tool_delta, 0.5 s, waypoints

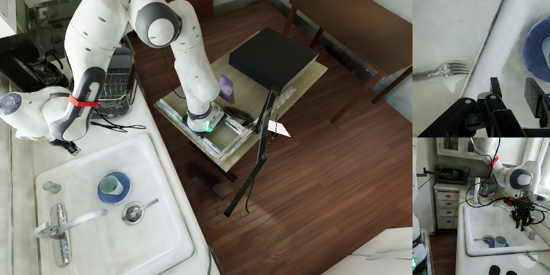R -561 747 364, -10 99 11, 74 15 -66, 31. Camera 904, 0 87 48, 100 0 0

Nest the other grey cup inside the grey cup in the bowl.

R512321515499499500506
